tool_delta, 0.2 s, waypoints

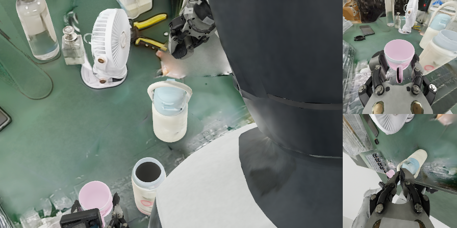R 2 838 659, -57 81 -13, 79 58 17, 0. L -147 977 379, -19 15 97, 97 -11 20, 63. Camera 1080, 0 86 52, 100 0 0

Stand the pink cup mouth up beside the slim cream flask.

R501502500499500499500 L465494504501500502460
